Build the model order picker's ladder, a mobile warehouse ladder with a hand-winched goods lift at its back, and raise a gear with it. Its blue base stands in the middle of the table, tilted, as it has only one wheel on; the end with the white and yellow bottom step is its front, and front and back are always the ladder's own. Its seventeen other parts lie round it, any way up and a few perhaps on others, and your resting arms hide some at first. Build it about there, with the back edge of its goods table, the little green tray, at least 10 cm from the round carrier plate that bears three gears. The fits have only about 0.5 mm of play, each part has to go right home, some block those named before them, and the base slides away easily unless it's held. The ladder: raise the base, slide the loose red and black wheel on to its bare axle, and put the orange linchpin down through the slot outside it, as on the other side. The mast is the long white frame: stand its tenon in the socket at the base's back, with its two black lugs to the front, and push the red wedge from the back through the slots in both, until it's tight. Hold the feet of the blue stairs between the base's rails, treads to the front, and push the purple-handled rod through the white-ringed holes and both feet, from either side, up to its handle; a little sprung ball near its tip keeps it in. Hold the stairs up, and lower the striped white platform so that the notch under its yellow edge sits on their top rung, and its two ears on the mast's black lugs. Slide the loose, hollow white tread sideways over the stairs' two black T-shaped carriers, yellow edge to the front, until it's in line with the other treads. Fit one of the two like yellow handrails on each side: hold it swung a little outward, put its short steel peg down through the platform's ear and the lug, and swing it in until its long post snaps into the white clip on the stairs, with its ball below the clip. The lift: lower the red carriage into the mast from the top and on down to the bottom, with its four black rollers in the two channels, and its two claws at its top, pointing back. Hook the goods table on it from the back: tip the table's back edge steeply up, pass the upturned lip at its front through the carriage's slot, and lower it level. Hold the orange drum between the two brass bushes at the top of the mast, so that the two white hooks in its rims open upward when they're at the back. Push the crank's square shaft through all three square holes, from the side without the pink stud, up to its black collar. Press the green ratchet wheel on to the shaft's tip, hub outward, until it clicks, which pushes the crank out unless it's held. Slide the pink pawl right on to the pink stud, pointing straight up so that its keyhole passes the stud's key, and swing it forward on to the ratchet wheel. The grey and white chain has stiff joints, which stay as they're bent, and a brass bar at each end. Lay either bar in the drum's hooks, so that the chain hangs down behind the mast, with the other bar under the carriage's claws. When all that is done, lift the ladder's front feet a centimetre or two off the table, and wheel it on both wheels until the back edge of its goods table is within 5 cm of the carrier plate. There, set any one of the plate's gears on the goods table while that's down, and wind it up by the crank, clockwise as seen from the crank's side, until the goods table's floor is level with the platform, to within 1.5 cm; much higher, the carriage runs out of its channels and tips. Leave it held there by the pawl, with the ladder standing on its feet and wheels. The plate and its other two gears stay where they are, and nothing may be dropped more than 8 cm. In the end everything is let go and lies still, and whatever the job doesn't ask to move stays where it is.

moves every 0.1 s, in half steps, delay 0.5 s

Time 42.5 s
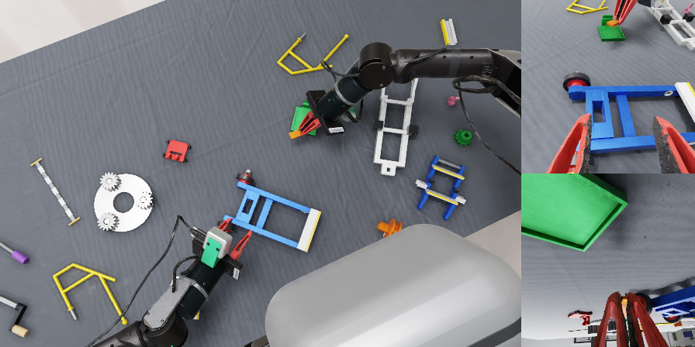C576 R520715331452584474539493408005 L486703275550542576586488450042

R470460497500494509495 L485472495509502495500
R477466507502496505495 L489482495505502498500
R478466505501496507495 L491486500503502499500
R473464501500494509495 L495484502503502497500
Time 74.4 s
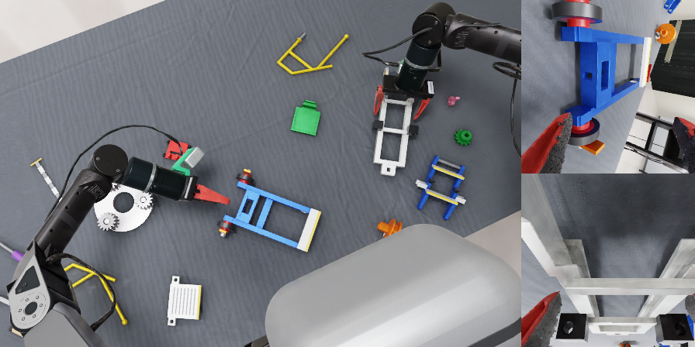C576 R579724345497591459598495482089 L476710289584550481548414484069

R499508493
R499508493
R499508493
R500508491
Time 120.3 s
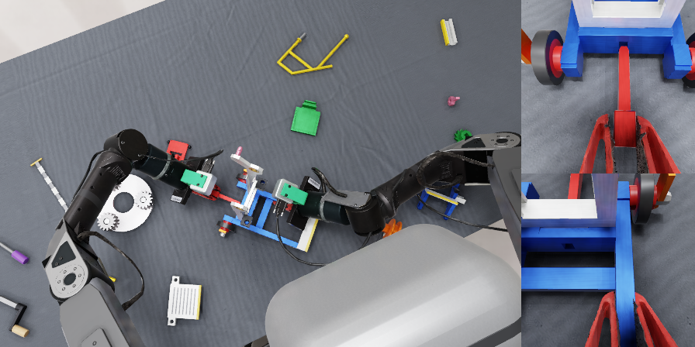C576 R507727294434570526536500593012 L471726296566571474463500407014

L506500496
L505500498
L505502498
L505502498
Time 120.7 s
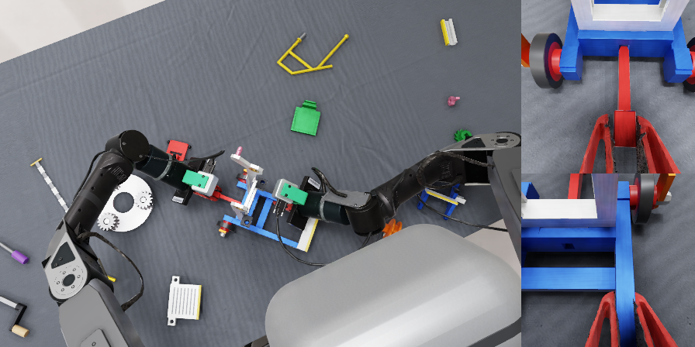C576 R507727294434570526536500593012 L472726296566571474464500407014

L503500497
hold
hold
hold
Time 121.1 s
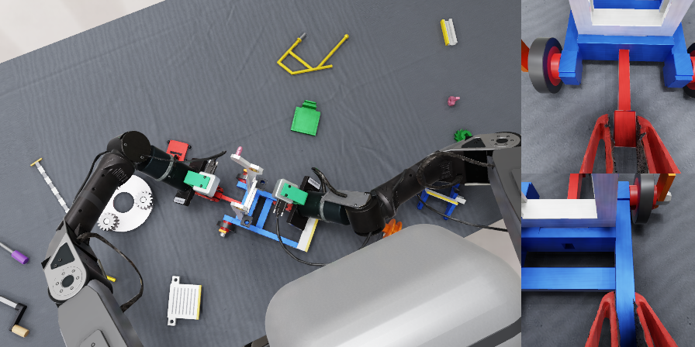C576 R507727294434570526536500593012 L473726295566571474464500407014

hold
R497500501 L508500497
R497502501 L516500494
R496502500 L519502493
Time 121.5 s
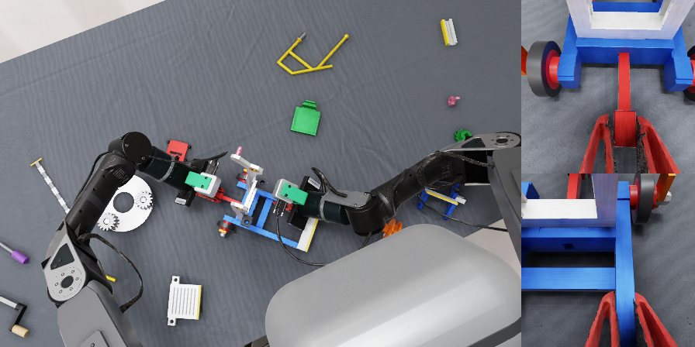C576 R507727294434570526536500593012 L473726295566570474464500407014

R495502502 L516502494
R495502502 L514500493
R495502502 L513500495
R495502502 L511500496
R495502502 L511502496
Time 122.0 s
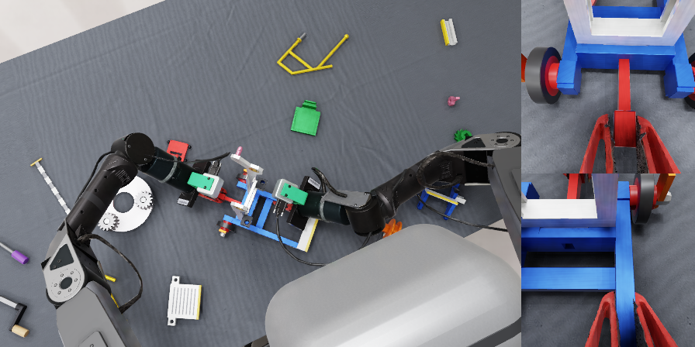C576 R507727294434570526536500593012 L476726294566570474464499407014

R495500502 L511502496
L511500496
L511500496
L508500497
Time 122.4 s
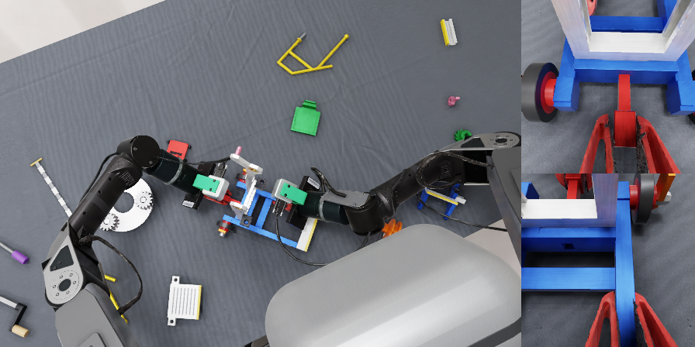C576 R507727294434570526536500593012 L478726293566571474464499407014

R497502501 L508500497
L508500497
L509502495
L509502495
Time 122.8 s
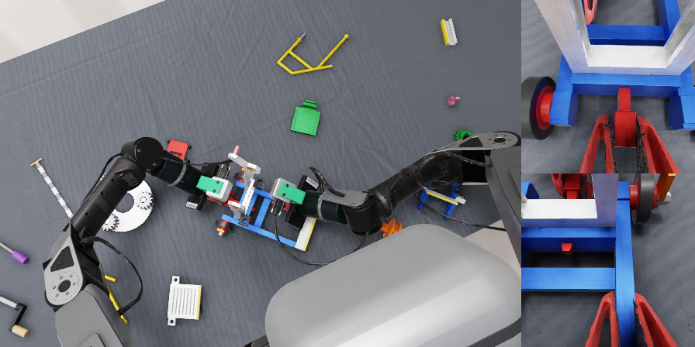C576 R506727294434570526536500593012 L480726293566571474464499407014

L511502494
R499500502 L511502494
L514502493
L517502492
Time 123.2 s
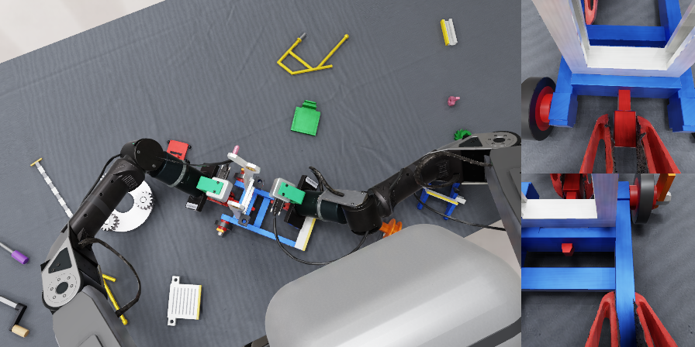C576 R506727294434570526536500593012 L479726293566571475465500406014

R497502501 L517502492
L519502491
L521502492
L524502491
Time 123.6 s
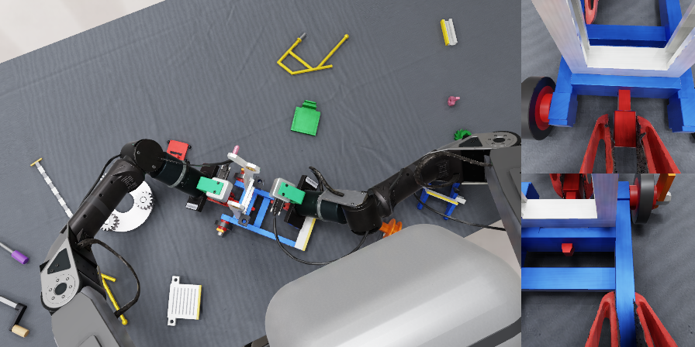C576 R506727294434570526536500593012 L479726293566571476466500406014

L525502489
L525502489
L525502489
L524502491
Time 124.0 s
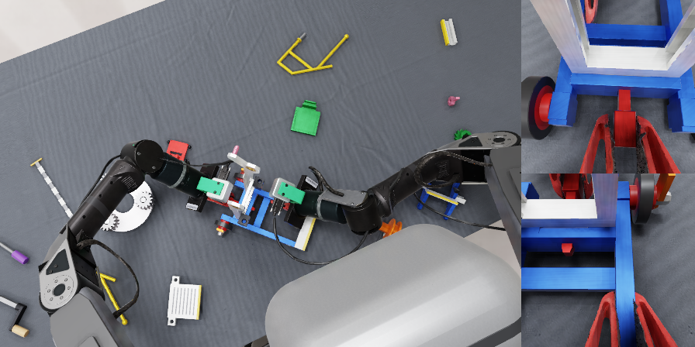C576 R506727294434570526536500593012 L479726293565572476466500406014

L524502491
L524502491
L524502491
L522502490
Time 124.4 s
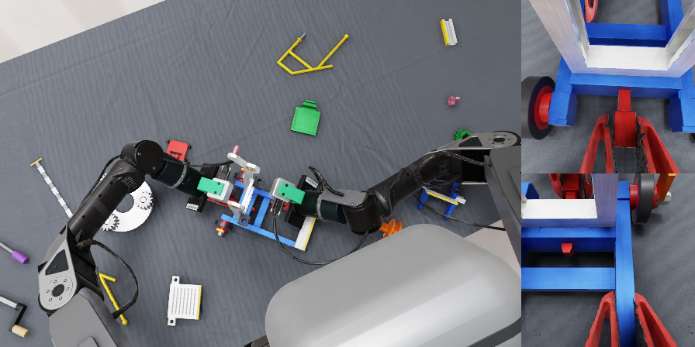C576 R506727294434570526536500593012 L479726293565573477466500406014

L522502490
L522502490
L522500490
L522502490
L522502490
L522502490
L524500491497504497490
L524500491497504497490
R497500503 L521500492497504497490
R495500502 L516500494497504497490
R496502500 L513500495
R496502500 L512500497
R495502502 L510500498
R495500502 L508500497
R492500503 L505498498
R492500503 L504498500
R492500503 L503498499
R495500502 L504498500
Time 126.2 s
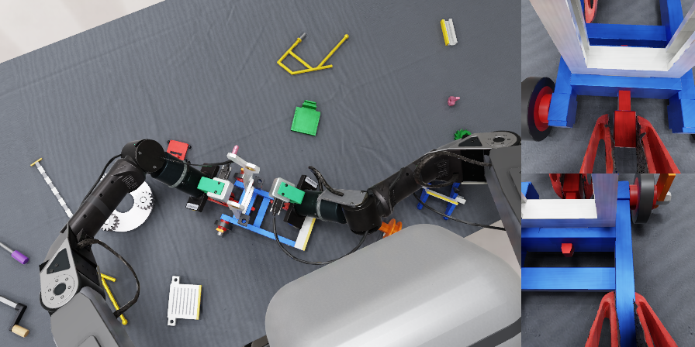C576 R506727295434571525536500593012 L479726293565572476466499406014

R495500502 L507498499
R495500502 L510498498
R495500502 L511500496
R493500501 L513500495
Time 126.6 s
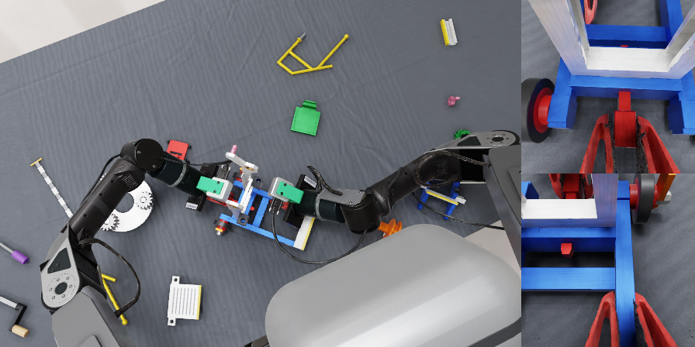C576 R505727295434571525536500593012 L479727293565572475466499406014

R492500503 L513500495
R492500503 L516500494
R492500503 L519500493
R493500501 L519500493
R493500501 L519500493
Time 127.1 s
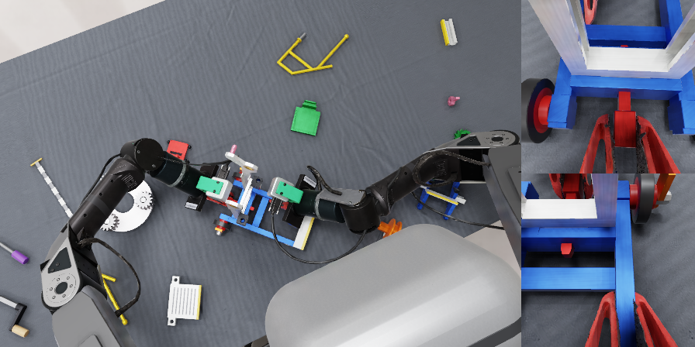C576 R505727295434571525536500593012 L479727293565572476466499406014

R492500503 L519500493
R493500501 L519500493
R493502501 L519500493
R493500501 L519500493
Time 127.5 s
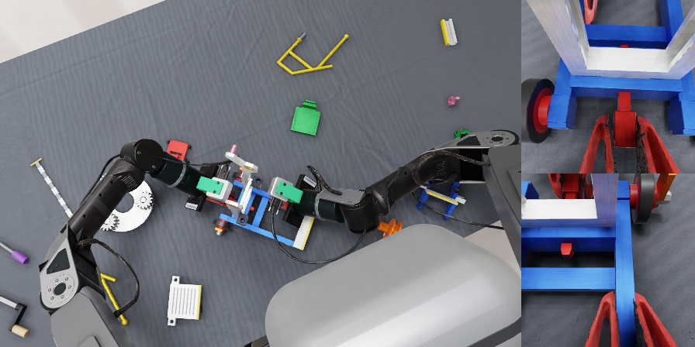C576 R505727295434571525536500593012 L479726293565572476466499406014

R492500503 L519500493
R492500503 L519500493
R493500501 L519500493
R493502501 L519500493
R493502501 L519500493
R493500501 L519500493
R492500503 L519500493
R492500503 L519500493
R493500501 L519500493
R497502501500500500514 L508500497500500500514
R500500500500500500507 L497500501500500500507
R503498499 L490500502
R503494497 L476500509
R503492499 L478498510503496503500
R509486495 L480496511
R515478496 L478496510
R522474495500500500500 L473490512
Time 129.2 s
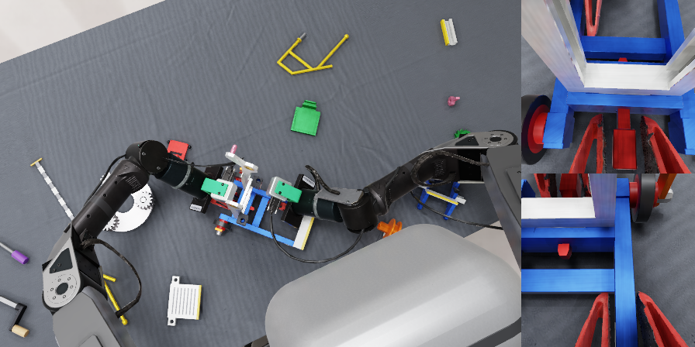C576 R505728295435571525536500593019 L482727292566571474464499407021

R526474496498502499500 L467482514
R526472496 L462478516
R525472498499502502500 L459476518504498506500
R520478500 L462482516504496506500
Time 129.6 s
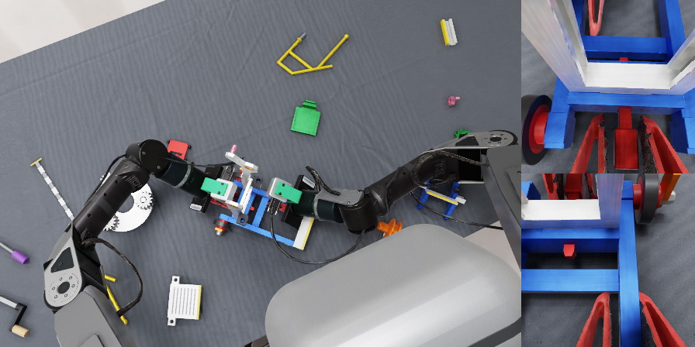C576 R505727294434571525535500594019 L482727292566571474465499406021

R522482504498506499500 L463484514503494503500
R529482504496508498500 L460486510503490503500
R533482504495508498500 L460484510505488504500
R534482507495510498500 L458484509505488504500
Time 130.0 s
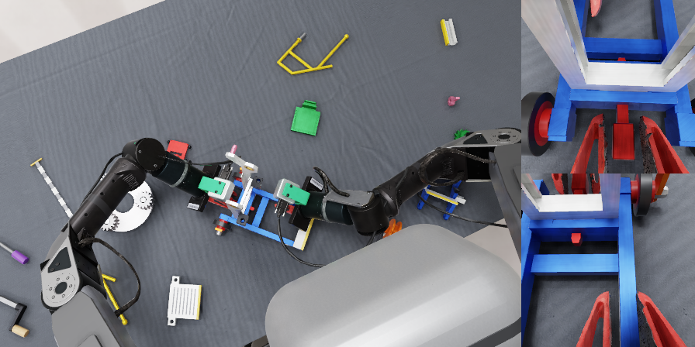C576 R510723292435572524536502593019 L480724292566571474464499407021

R534482507495508498500 L456484509503488503500
R533480504495508498500 L456484509503488503500
R522484506498506499500 L465488510505490504500
R522486506498506499500 L465490508505488502500
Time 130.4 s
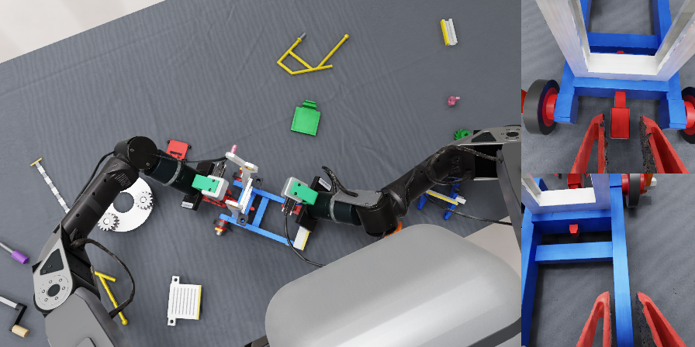C576 R514722292437574524541505591019 L477722293567571477468499405021

R528488506496508498500 L463490505505486502500
R533486509495510498500 L457490502503484503500
R536486508495512498500 L455492502503482503500
R534484507495510498500 L455490502504482502500
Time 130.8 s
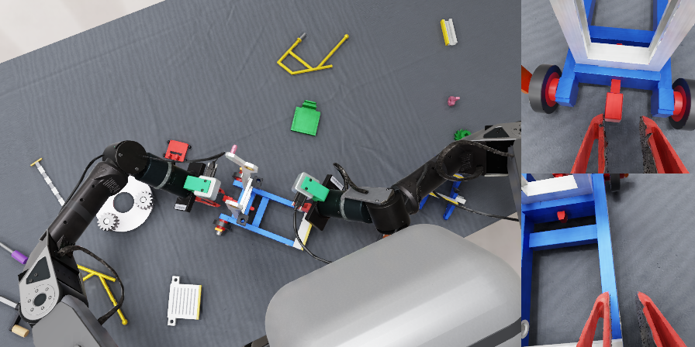C576 R519720293440577524546508588019 L473721293568571481473499404021

R531488505495508496500 L458492501504484502500
R531486510495510496516 L459494499503484503500
R532486508495510498516 L459492499503484503500
R533486509495510498509 L457494498503484503500
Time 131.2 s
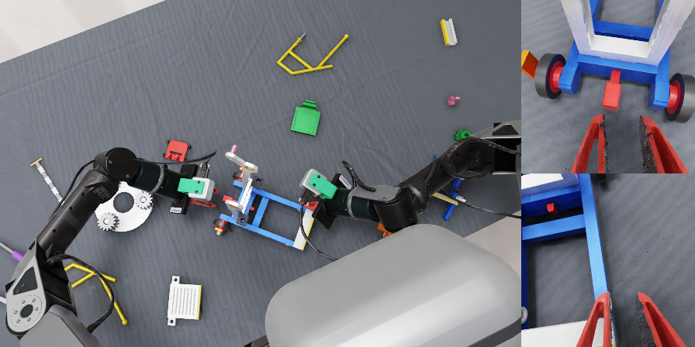C576 R524719293444579524552512585019 L470720292569571488482501402021

R534488507495512496500 L457496498503482503500
R534488507495512496500 L460496497503482503500
R527488504496508498500 L462496496503486503500
R530488507496510498511 L460498497505486504500
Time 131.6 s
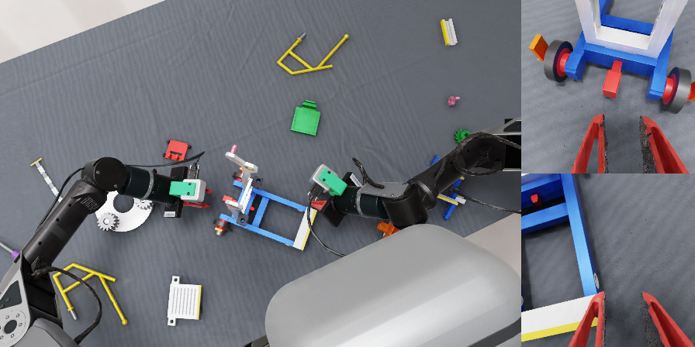C576 R530718294448582523558515580033 L467718292571570495491502400021

R532488506496512498511 L460498497505484504500
R534488507497512497506 L459498494503482503500
R535488505495510496500 L459496494504482502500
R532488506495510496500 L458496496504482502500
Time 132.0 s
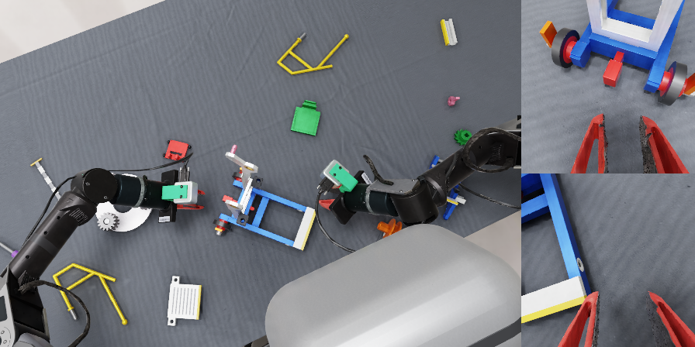C576 R536718294452585522564516575034 L463718291571570502500502400021

R526488505497510497500 L462498496503486503500
R526488505497510497511 L462498496503486503500
R529488504496510498511 L462498496503484503500
R535488505497512497506 L459498494503482503500
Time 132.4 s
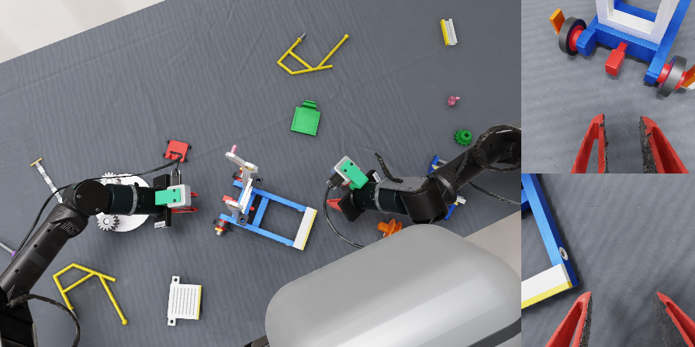C576 R542717295457587522570518569044 L460717290571570510510504401021

R538488504495514496500 L459498494503482503500
R533488504495512496500 L459498494503482503500
R524488505498508499500 L465498495503486503500
R524488505498510499511 L463498494503486503506
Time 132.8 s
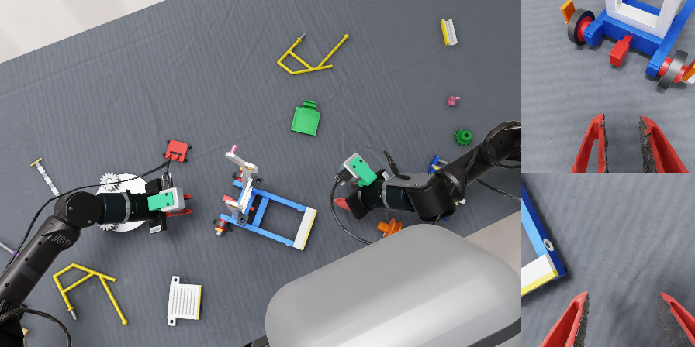C576 R546716295461589521576518562054 L457717289570569517519504402021

R530488503497512497511 L463498494503484503506
R533488504495512496506 L459498492503482503500
R534488502495512496500 L458498492503482503500
R535488505497514497500 L458498492503482503500
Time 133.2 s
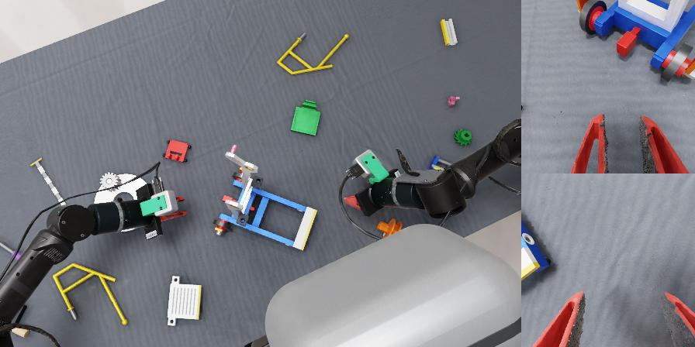C576 R552716296465592521581518555054 L453717287568569524529505404021

R522490501498508499500 L465498495503488503500
R522490501499508497511 L465498495503488503500
R528490502497512497511 L462496496503484503500
R532488502497514497506 L459498492503480503500
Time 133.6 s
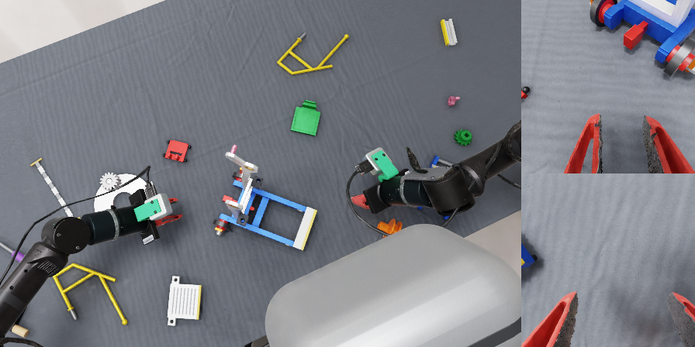C576 R558715296470594519586518547065 L450717286566568531538506408026

R534488502497514497500 L458498490503480503500
R530488501497512497500 L458498490503484503500
R532488502497514497511 L458498490503482503505
R533488500496516498511 L458498492503480503505
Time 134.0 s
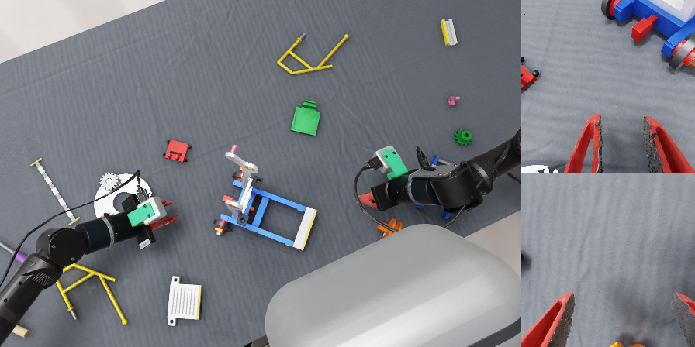C576 R562714296474595518590517540074 L447716285563568537546506411026

R533490500495516498506 L459498488503480503500
R533490500495516496500 L457498489503480503500
R526490501499512497500 L460498491504484506500
R524490500499510497500 L462498491502486505500
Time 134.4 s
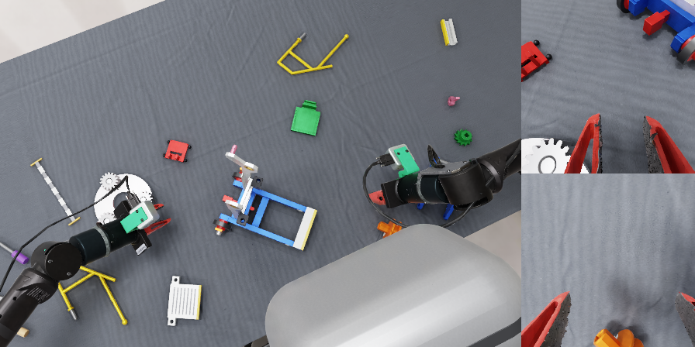C576 R568714296478596517594516530080 L443716284559567545556506417028

R525490498497512497500 L465496490503486503500
R525490498498512499500 L462496491503484503500
R522490499498510499500 L464498492503486503500
R523492497499510497500 L466498493503488503500
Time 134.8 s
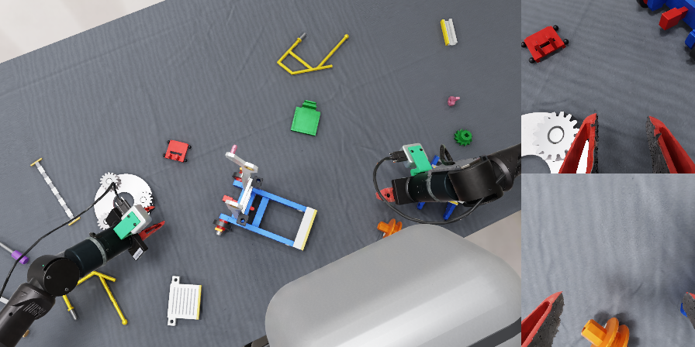C576 R574713296483597515597514519085 L439716282553567553565507425031

R518492499499510497500 L468498494503488503500
R516490499498508499500 L470496493502490505500
R515492500500506500500 L472496494502490505500
R515492500501506498500 L473496496503490503500
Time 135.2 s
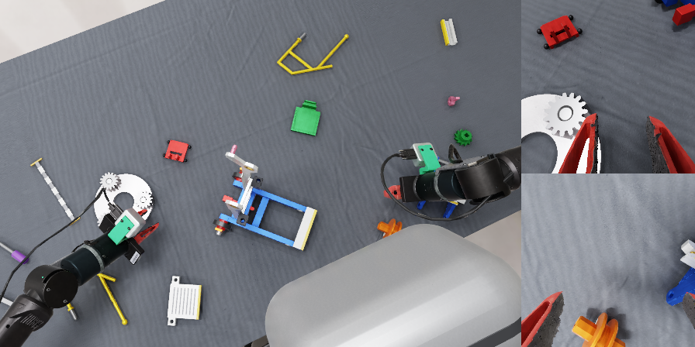C576 R579713295486598513599512510085 L436716280549566557572507431031

R513494500501506498500 L473496496503492503500
R512494499500506500500 L473496496503492503500
R512494499500506500500 L473496496502492505500
R512494499 L476498495502494505500
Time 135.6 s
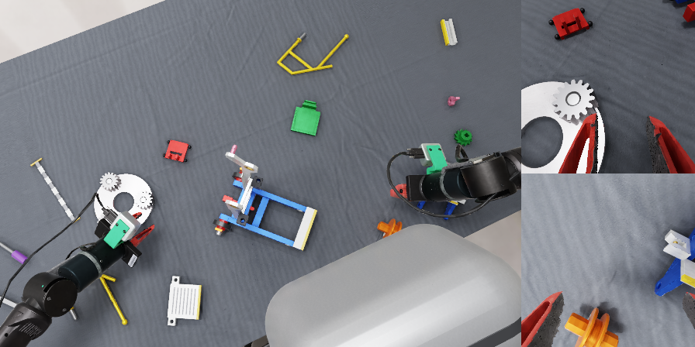C576 R581712295489599512599511504085 L434716279545566561576508436031

R509494500500504500500 L477496498503494503500
R509494500 L477496498501494503500
R507494499500504500500 L477496498502496505500
R506494501 L477496498502496505500
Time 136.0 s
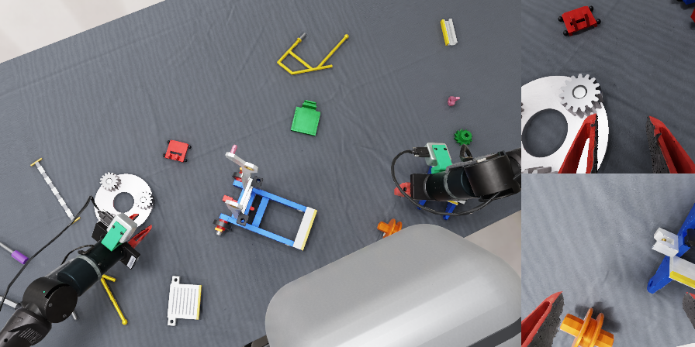C576 R584712295490599511600510500085 L432716279542565563579508439031

R506494501503504499500 L477496498503494503500
R508494502 L478496499503494503500
R506494501502502501500 L477496498500496504500
R507494499500502500500 L478496499500496504500
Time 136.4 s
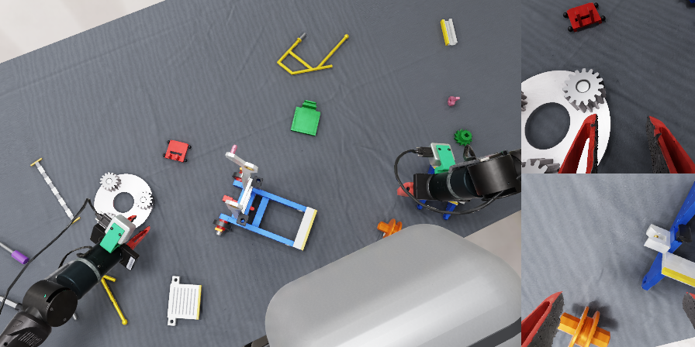C576 R585712295491599510600509497085 L431716278541565564580508441031

R507494499500504500500 L476494500502494505500
R506494501 L476494500503494503500
R508494502502502501500 L477494498503496503500
R508494502501504498500 L477496498502496505500
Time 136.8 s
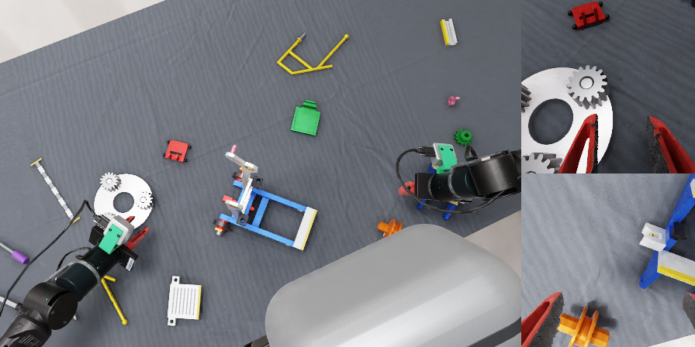C576 R586712295492599510599509495085 L431717278539565565582508443031

R506494501 L477496498502496505500
R502494501 L480496500
R502496501 L482496501
R502496501 L482494501
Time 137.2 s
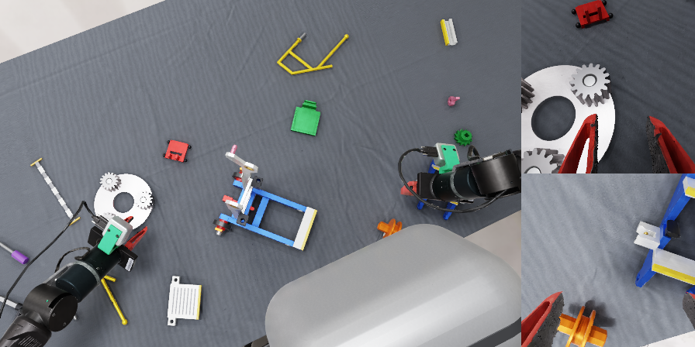C576 R587712294492599510599509493085 L430716278538564566583508445031

R502496501 L482494501
R502496501 L484494501
L490496502
L495498502
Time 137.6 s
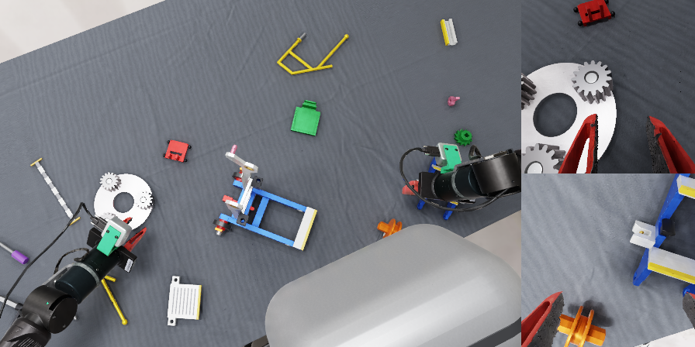C576 R587712294493599509599508491085 L429717277537565567583508445031

L497498503
hold
hold
R512500499498508499500 L490500498500494500506
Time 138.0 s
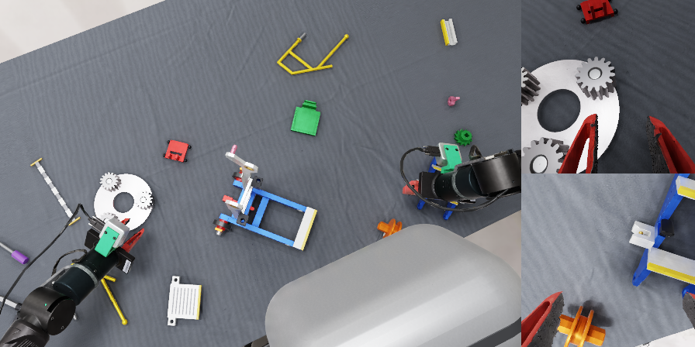C576 R587711294493599509599508491085 L428717277536565567584509446031

R524500496495516498500 L485500493501488498506
R531500494494520495500 L483500488503486499500
R531502494494518495500 L489504486500488500500
R530506496495518498500 L491506485500490500500
R532508497495520498500 L491506487500490500500
R536512494494520495500 L489506486500490500500
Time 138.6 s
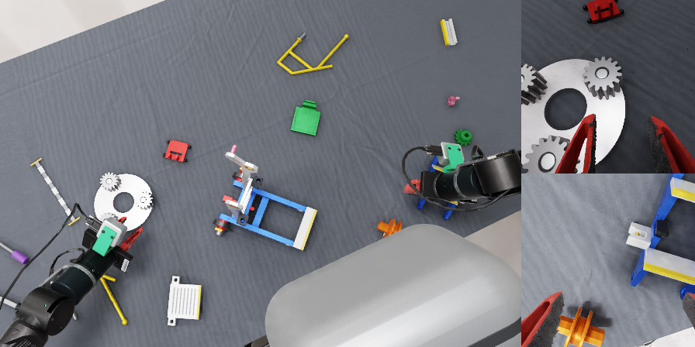C576 R590711294494599509599507486085 L425716278533564569586510450036

R529512494494518495500 L493506486500490500500
R525518494494514495500 L490506484500488500500
R520526496495512496500 L486508483500486500500
R518528495496510498500 L483508484500486500500
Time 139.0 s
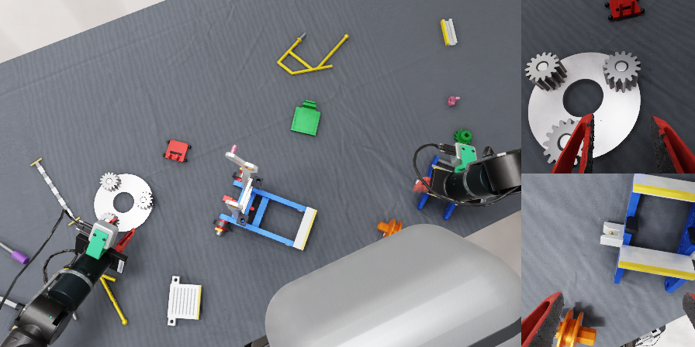C576 R595711294497600507596505474085 L422715276526563573591510459036

R509516495 L482508481500484500505
R506508496 L480508482500480500505
R503504497 L477508478500478500500
R503504499 L490508484500488500500
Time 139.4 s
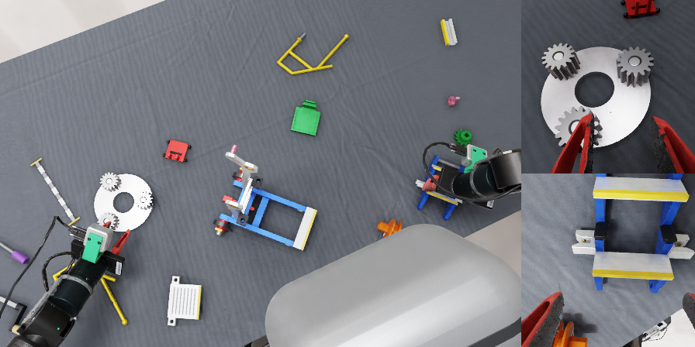C576 R600714293500600504593501464085 L419715275519562576594510468036

R503504499 L490508484500488500500
R503504499 L483506484501482498500
R502502496 L478506481501478498500
L483508484500484500500
